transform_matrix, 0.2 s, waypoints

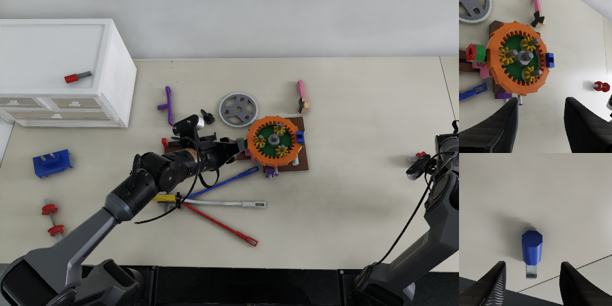R 220 -539 56, -38 -34 -86, 65 -76 1, 41. L 290 35 263, 49 -57 -66, -1 -76 65, 34. Camera -11 4 989, 37 5 -93, 2 -100 -4
right matrix: 0.656 0.650 -0.383 0.220 0.556 -0.760 -0.338 -0.539 -0.511 0.009 -0.860 0.056; gripper: 0.041
left matrix: 0.873 -0.006 0.488 0.290 0.313 -0.759 -0.570 0.035 0.374 0.651 -0.661 0.263; gripper: 0.034

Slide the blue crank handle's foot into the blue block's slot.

right matrix: 0.658 0.650 -0.381 0.217 0.554 -0.760 -0.341 -0.542 -0.511 0.013 -0.860 0.049; gripper: 0.042
left matrix: 0.873 -0.006 0.488 0.290 0.314 -0.759 -0.571 0.035 0.374 0.651 -0.660 0.263; gripper: 0.035
